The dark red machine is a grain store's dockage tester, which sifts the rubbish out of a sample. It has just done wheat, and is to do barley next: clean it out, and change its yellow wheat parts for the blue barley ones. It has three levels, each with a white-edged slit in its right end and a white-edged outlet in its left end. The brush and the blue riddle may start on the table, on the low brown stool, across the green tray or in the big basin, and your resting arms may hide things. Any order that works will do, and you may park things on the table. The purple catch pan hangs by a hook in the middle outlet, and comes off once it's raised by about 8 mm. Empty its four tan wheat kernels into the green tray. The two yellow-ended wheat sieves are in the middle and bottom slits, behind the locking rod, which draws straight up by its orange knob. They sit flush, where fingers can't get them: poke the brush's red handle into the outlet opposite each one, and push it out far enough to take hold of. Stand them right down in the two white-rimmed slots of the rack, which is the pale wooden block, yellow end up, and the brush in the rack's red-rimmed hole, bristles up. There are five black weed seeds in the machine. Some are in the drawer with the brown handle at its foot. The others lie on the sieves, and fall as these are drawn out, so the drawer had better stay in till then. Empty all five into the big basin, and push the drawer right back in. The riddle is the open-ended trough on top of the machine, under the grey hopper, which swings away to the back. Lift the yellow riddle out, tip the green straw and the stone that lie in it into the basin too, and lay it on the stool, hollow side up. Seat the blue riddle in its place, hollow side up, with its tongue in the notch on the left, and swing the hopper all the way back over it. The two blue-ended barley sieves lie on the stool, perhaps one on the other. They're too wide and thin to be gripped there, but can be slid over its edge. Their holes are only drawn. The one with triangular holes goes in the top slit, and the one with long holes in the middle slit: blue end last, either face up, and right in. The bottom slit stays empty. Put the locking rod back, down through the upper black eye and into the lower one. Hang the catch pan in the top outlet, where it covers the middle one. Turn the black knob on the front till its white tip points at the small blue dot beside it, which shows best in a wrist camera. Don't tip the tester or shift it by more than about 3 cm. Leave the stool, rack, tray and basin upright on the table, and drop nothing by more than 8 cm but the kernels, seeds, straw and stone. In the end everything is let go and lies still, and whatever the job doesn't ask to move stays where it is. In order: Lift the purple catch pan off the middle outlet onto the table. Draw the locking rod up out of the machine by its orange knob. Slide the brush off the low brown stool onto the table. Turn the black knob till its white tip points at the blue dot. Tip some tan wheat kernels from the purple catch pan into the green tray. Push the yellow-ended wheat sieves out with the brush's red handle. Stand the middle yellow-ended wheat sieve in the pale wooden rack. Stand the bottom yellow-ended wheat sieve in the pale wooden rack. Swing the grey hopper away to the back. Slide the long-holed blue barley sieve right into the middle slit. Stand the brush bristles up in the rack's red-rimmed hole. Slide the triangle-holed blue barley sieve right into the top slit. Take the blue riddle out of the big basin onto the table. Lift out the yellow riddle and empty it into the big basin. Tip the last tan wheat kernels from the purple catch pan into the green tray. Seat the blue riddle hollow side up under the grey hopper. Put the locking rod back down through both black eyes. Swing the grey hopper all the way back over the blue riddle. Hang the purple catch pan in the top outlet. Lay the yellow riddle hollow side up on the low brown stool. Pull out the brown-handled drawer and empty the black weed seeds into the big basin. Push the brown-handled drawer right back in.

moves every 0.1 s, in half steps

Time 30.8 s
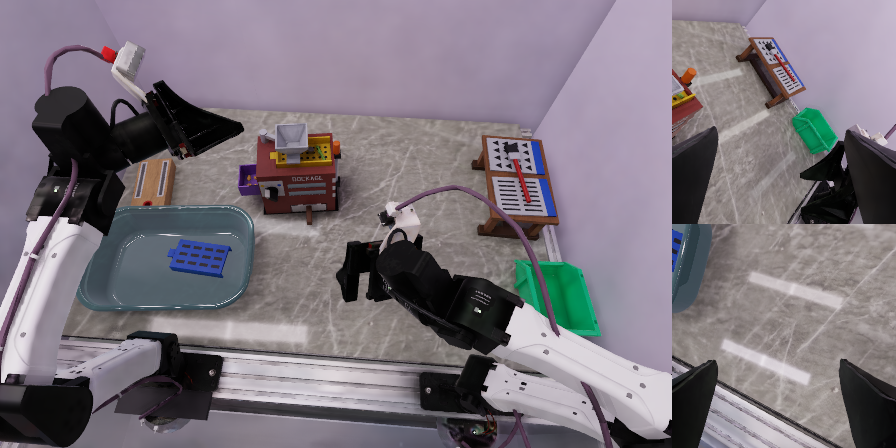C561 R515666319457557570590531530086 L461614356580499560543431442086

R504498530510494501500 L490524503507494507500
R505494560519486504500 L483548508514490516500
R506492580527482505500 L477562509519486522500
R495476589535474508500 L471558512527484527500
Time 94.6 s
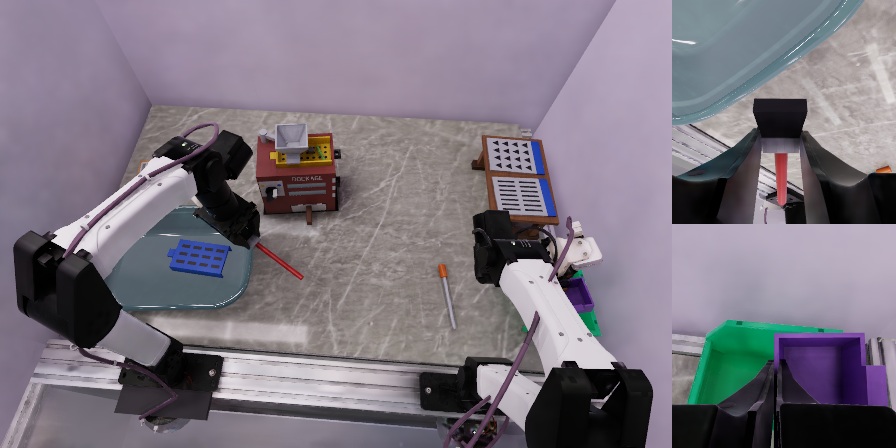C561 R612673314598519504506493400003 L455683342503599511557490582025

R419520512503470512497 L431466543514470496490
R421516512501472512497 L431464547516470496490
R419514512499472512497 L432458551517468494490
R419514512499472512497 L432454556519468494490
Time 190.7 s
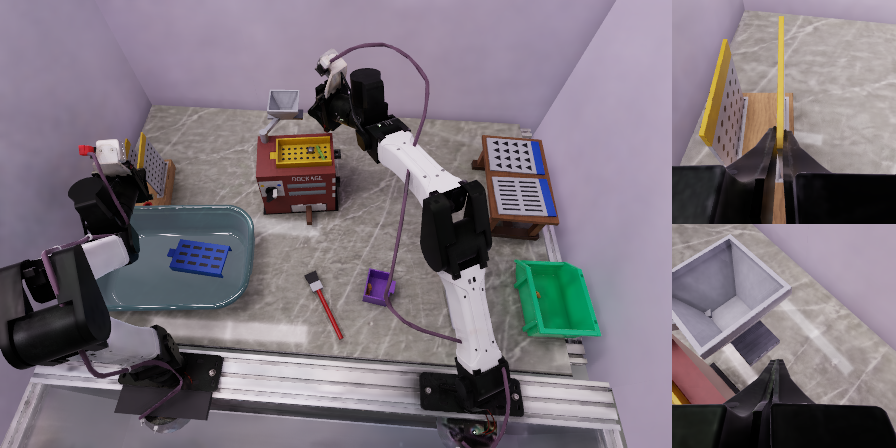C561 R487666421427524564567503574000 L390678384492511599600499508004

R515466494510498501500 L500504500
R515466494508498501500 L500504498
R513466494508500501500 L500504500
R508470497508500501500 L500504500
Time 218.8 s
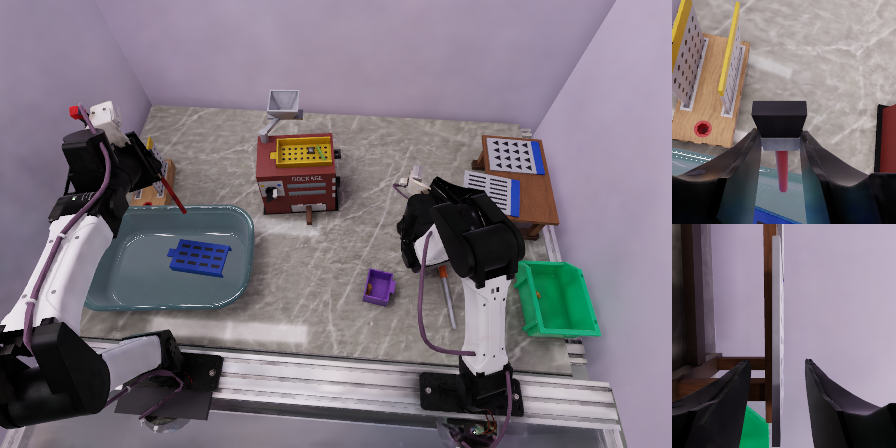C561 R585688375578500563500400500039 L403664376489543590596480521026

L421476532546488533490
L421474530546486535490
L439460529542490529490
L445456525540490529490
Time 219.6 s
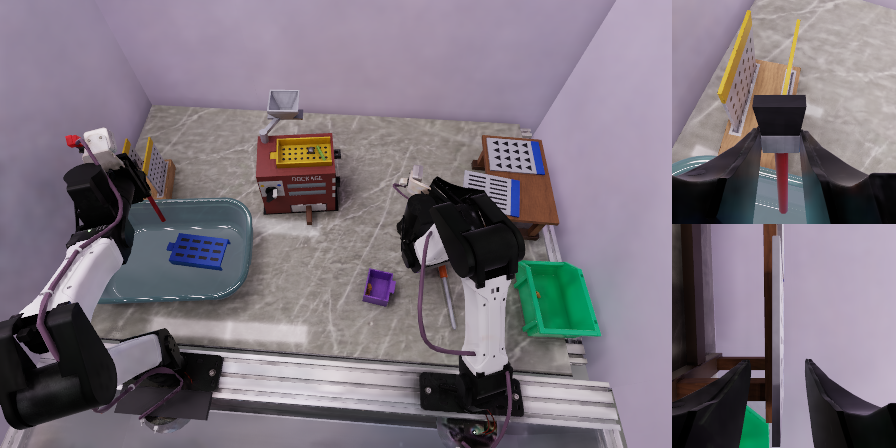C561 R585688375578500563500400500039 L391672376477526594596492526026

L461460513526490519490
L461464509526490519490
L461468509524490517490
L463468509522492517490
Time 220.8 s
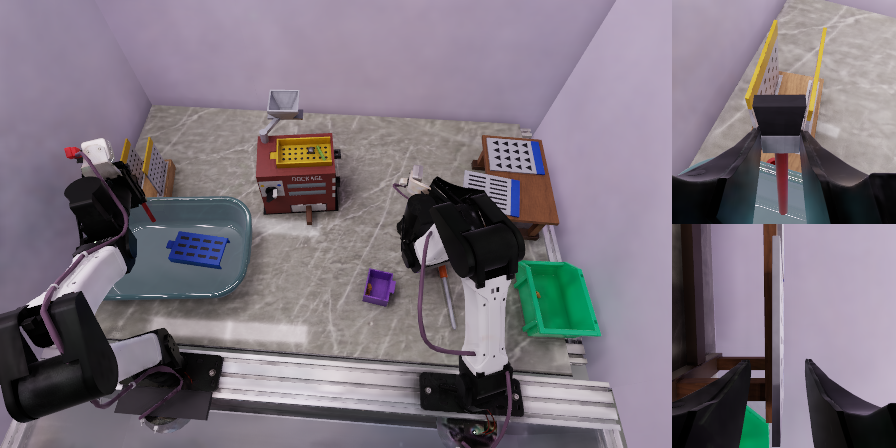C561 R585688375578500563500400500039 L386674376472517594596497529026

L483464510515496508490
L487468508513496507490
L493472507511498505490
L497478504508500503490
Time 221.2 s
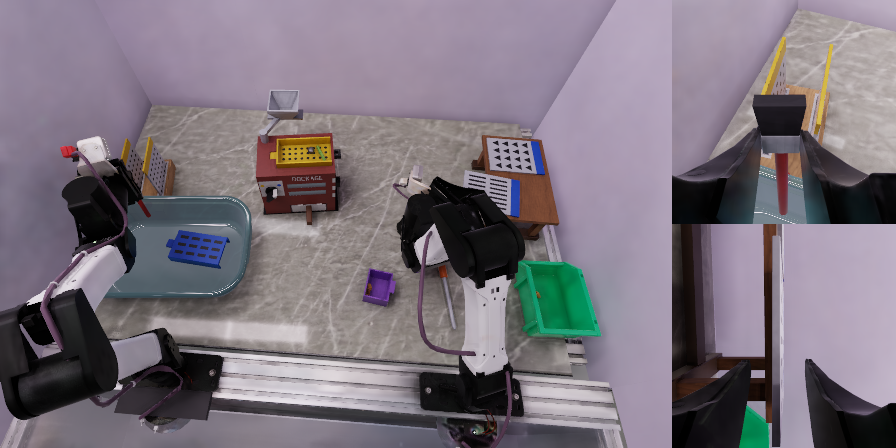C561 R585688375578500563500400500039 L384671376470513594595499531026

L498486504506500503490
L500492502
L502496502
L502496502
L502496502
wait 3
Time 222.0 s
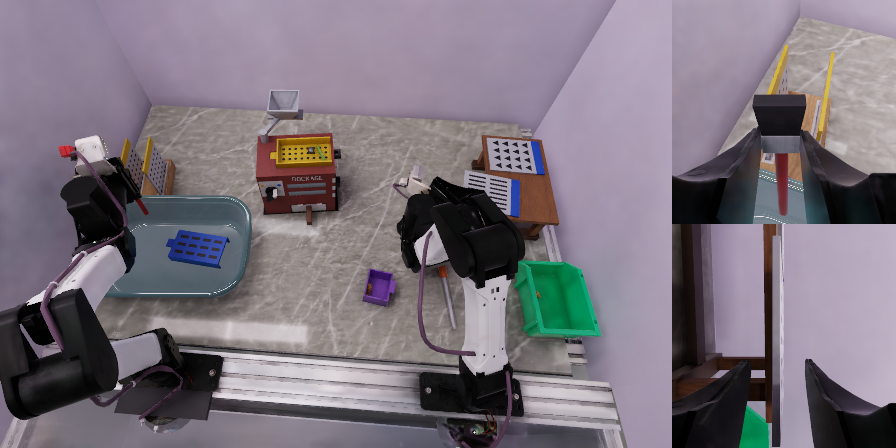C561 R585688375578500563500400500039 L383670376469511595595499531026

R500500500500500500460 L501490494
R500500500500500500460 L501480488
R500500500500500500474 L500462486
L500444486
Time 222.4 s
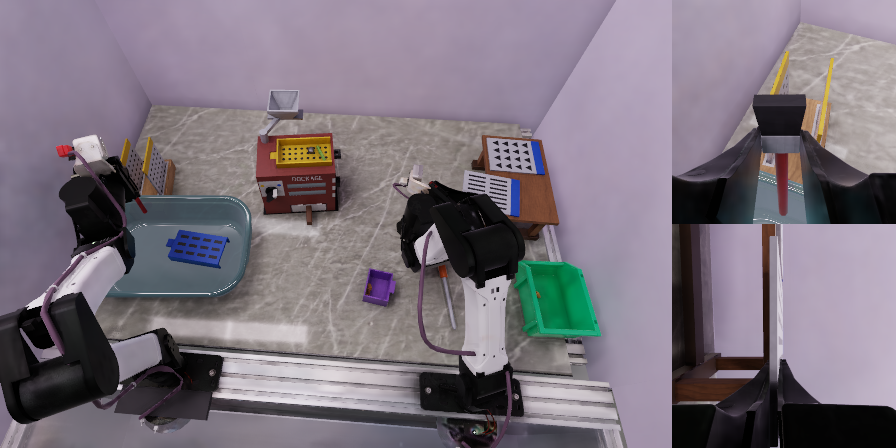C561 R585688375578500562500400500004 L383667376469508595595499531026

L499436488
L497432494492500497490
L498442504490500497490
L501456508487502495490
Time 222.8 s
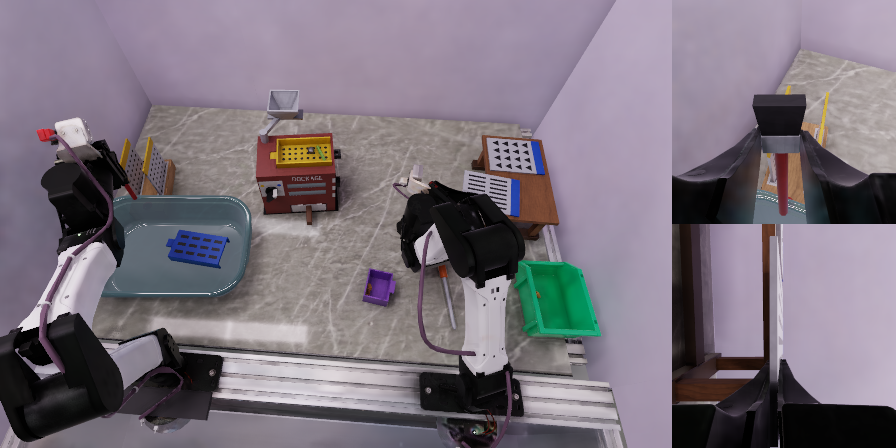C561 R585688375578500562500400500004 L383655377468504595595500532026

R502472498 L499484522485502496490
R502442498 L498504534485502494490
R502442498 L500518530485502494490
R500448498 L498522532485502494490
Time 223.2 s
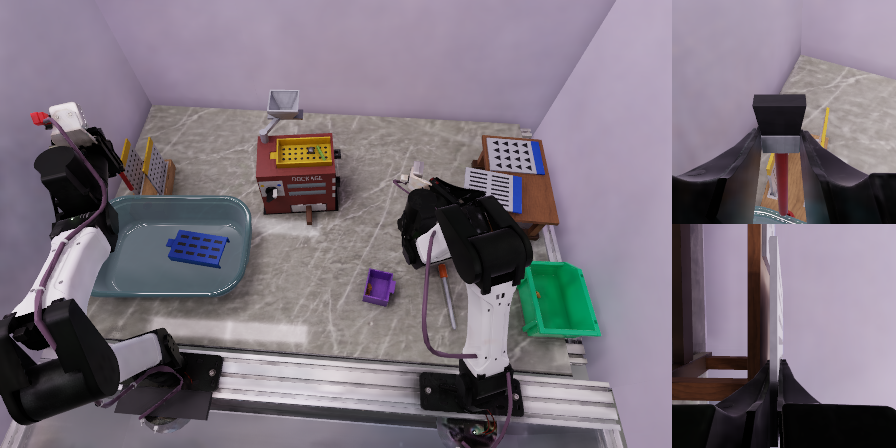C561 R585683375578501562500400501004 L381653381468506595595500532026

R500468498 L498510536489502495490
R500486498 L500498530494502497490
R502488498 L502498520494502497490
R502486498 L507512507
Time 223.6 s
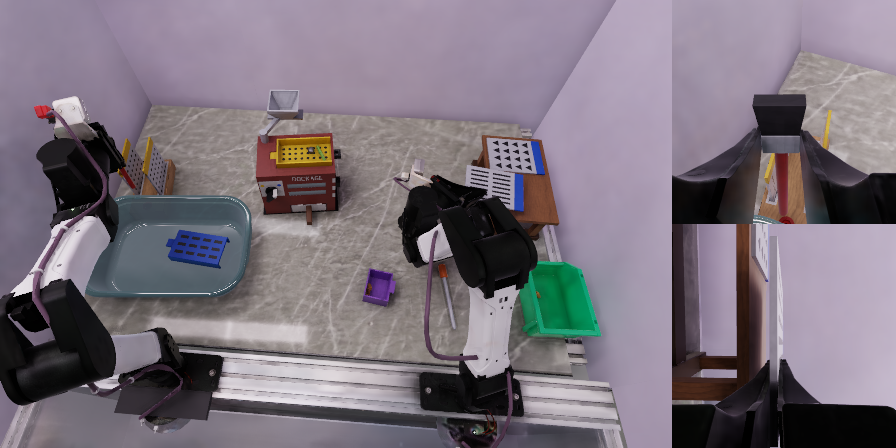C561 R585683375578501562500400502004 L380655385469509595595500531026

R500484498 L508522503
R500484498 L506536503
R500486498 L508556501494500499490
R502492498 L510572499492500497490
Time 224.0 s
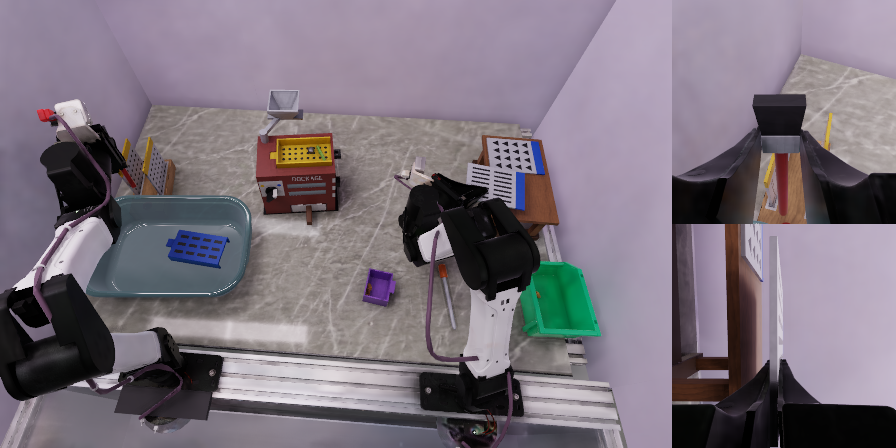C561 R585680375578500562500400500004 L380657386468507595595500532026

L510572499492500497490
L508566499494502497490
L506560499
L505544491
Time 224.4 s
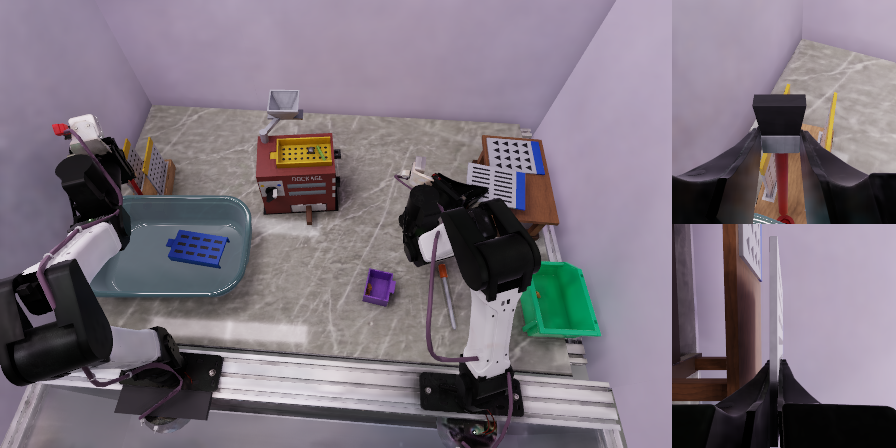C561 R585680375578500563500400500004 L380666386468508594595500532026

L504530481494500499490
L505516475
L509510473
L515504470
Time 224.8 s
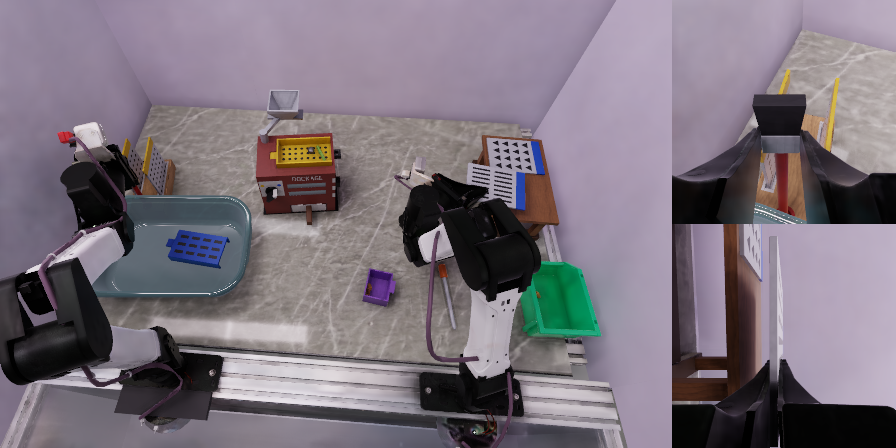C561 R585680375578500563500400501004 L381669384468509594595500532026

L517502470
L518504470
L518512470494504497490
L516516468492502497490
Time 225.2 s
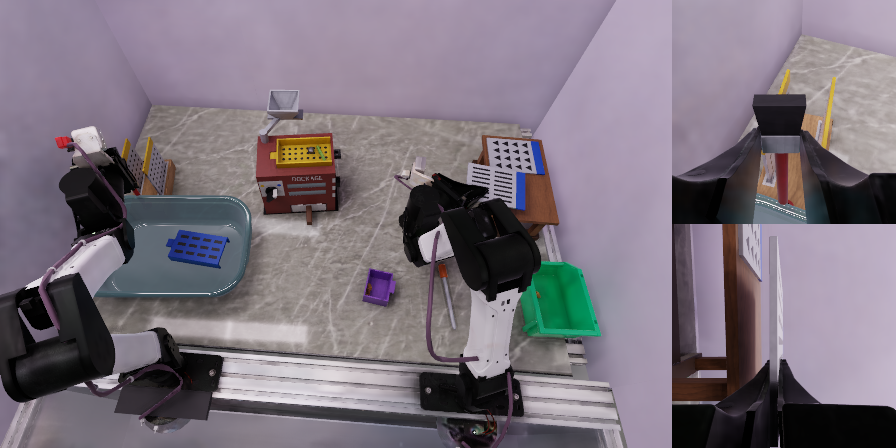C561 R585680375578500563500400500004 L382667380468506595595500532026

L516518468492502497490
L518520470490502497490
L518522468489502495490
L518524468487502495490
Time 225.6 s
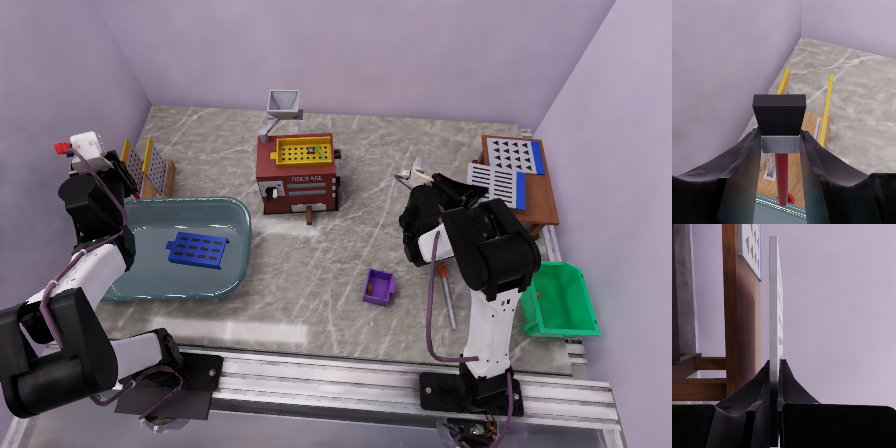C561 R585680375578500563500400500004 L383665377468504595595500532026

L518528468487502495490
L515532472485502494490
L513536478483502494490
L512538484483502494490
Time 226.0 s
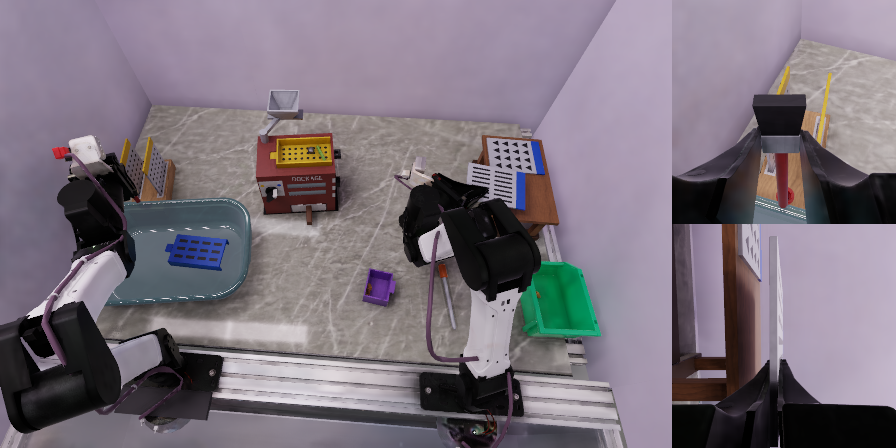C561 R585680375578500563500400500004 L384664375468503595595500532026

L509538493483502494490
L508538499483502494490
L504538503483502494490
L505538507483502494490
L505532505485502494490
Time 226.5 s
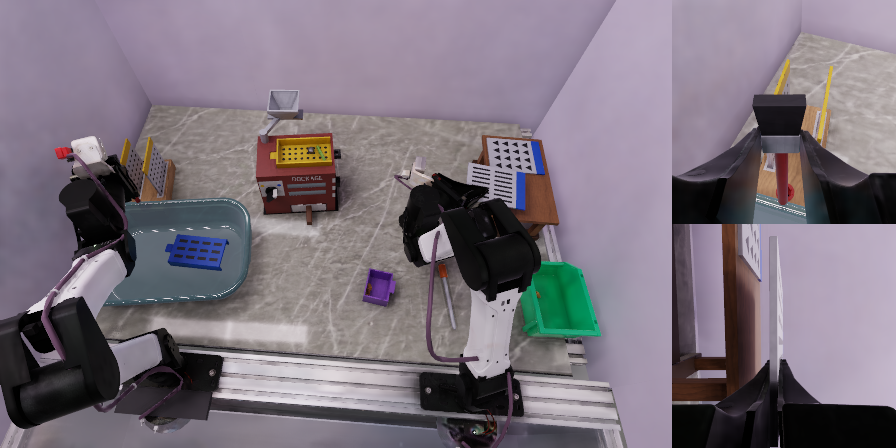C561 R585680375578500563500400500004 L383667376468506595595500532026

L504522503487502495490
L506514501492502497490
L506512501492502497490
L506512501492502497490
L506512501492502497490
L506512501492502497490
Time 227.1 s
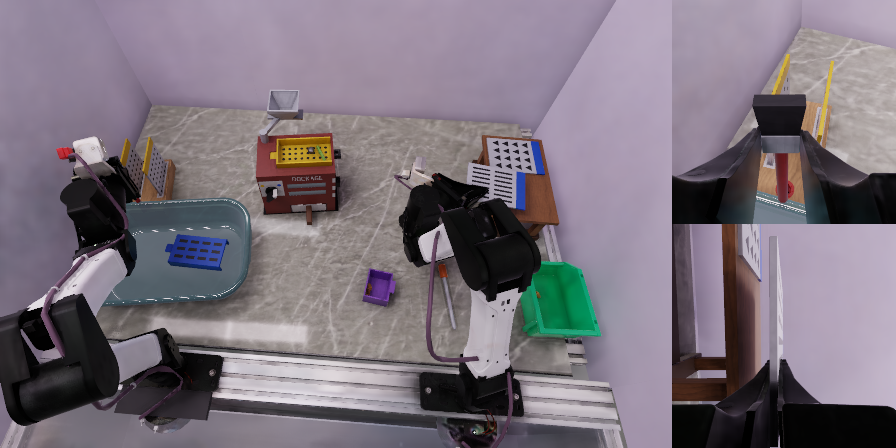C561 R585680375578500563500400500004 L384668376468507595595500532026

L504510502492502497490
L504508502494502497490
L502506502
L502506500
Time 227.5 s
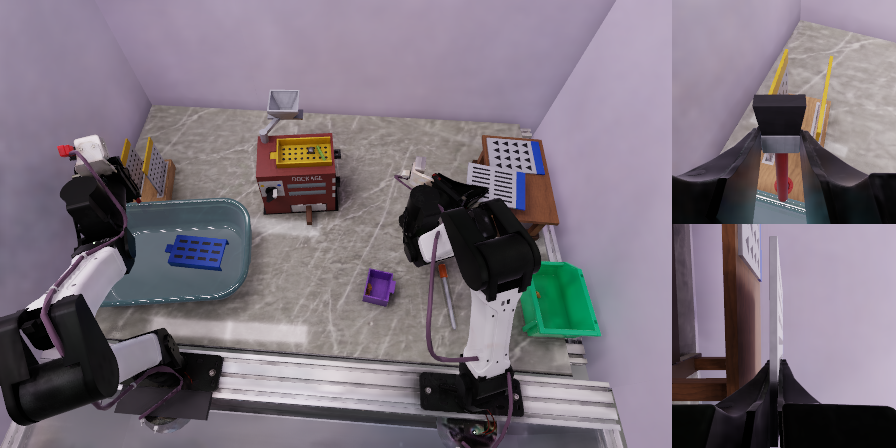C561 R585680375578500563500400500004 L384668376469510594595500531026

L502504500
hold
hold
hold
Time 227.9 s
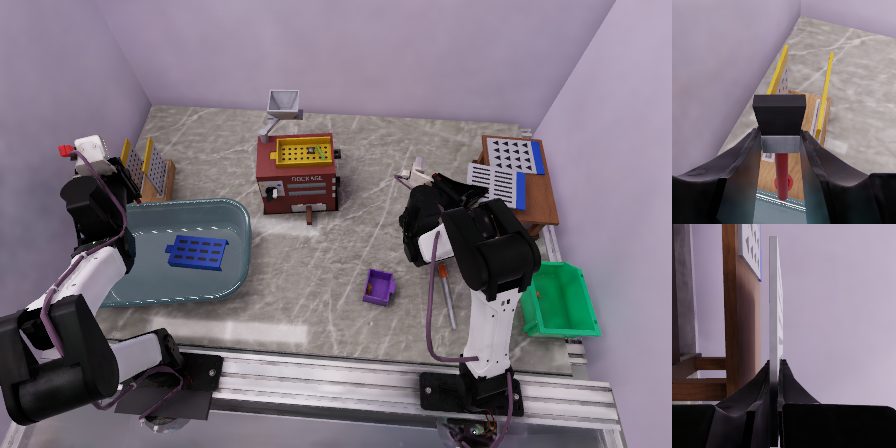C561 R585680375578500563500400500004 L384669376469511594595500531026

hold
L498482500508498501490
L496468498515498504490
L496468498519498506490
L496468498525500507490
L496478497527500507490
L497496494523500505490
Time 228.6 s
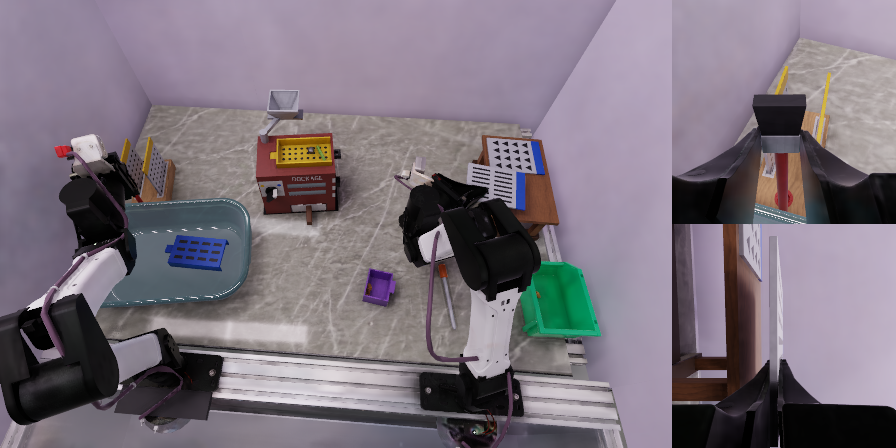C561 R585680375578500563500400500004 L384665376469502595595500531026

L499514494517500504490
L501516494517500504490
L501510494517500504490
L499504492514500502490
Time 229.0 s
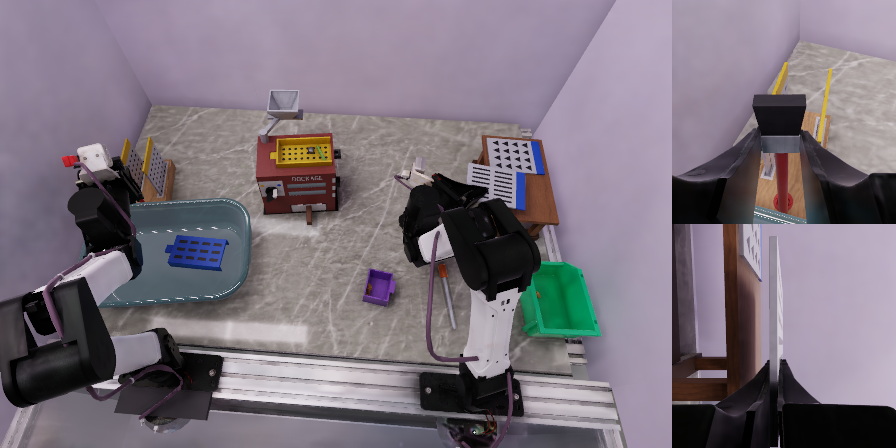C561 R585680375578500563500400500004 L384669377469499595595500531026

L499496492512500503490
L499492490510500501490
L503496490508502501490
L503504490
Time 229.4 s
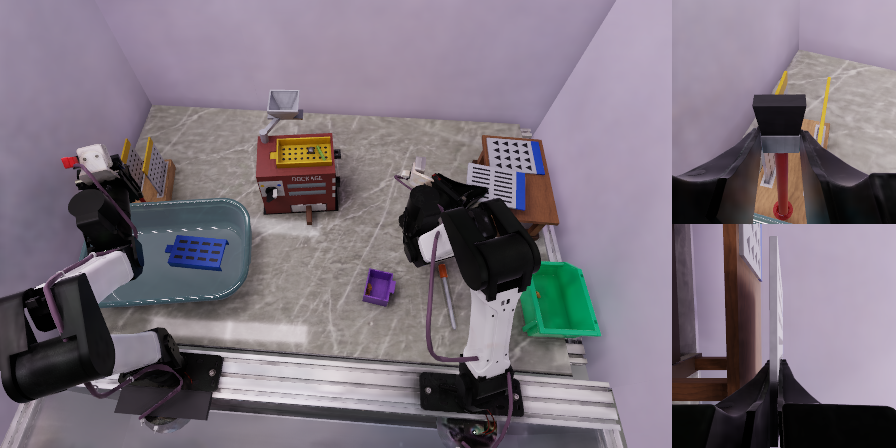C561 R585680375578500563500400500004 L384668377469495595595500531026

L503506490
L501506490
L497500494
L496498497
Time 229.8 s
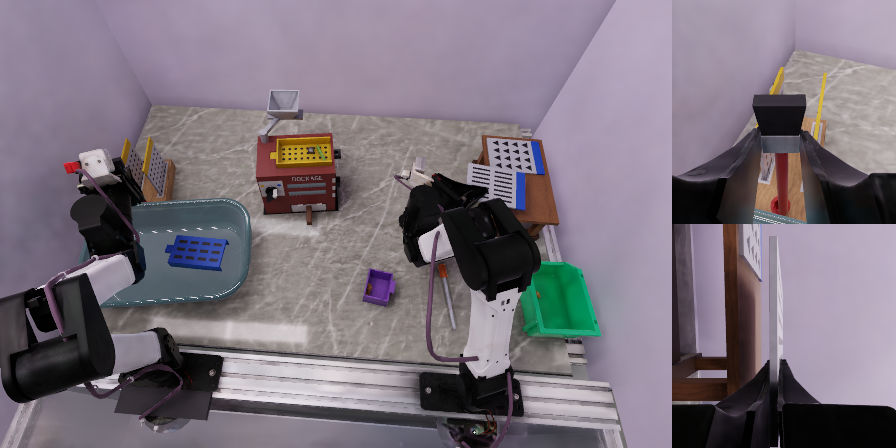C561 R585680375578500563500400500004 L384668376470494595595500530026

L494498499
L496500498
L498504498
L500504500
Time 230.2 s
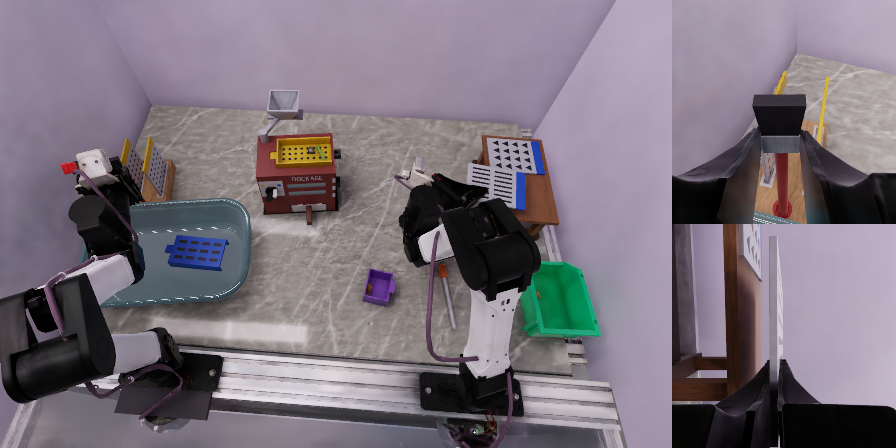C561 R585680375578500563500400500004 L384668376470493595595499530026

L500504500
hold
L500504500
hold
L500504500
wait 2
L500514498
L500522496498498500490
L500520496
L498508498
L498490500504498503490
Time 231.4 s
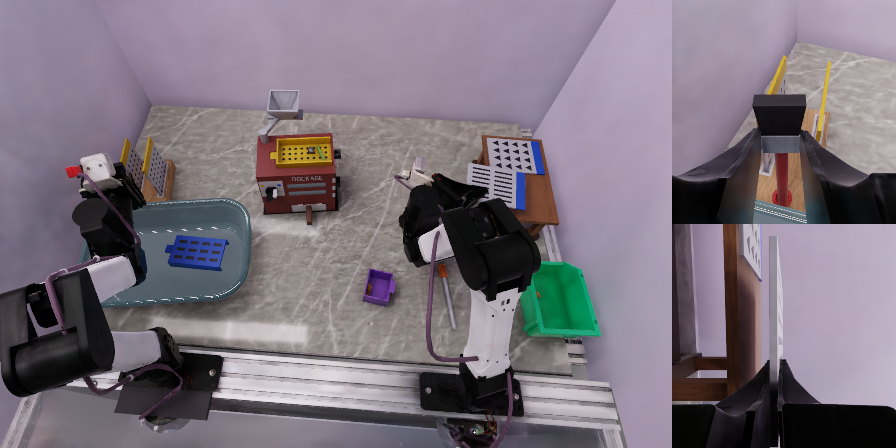C561 R585680375578500563500400500004 L384672375470496595595499530026

L498490500
L498496502
L498502502
L498508502
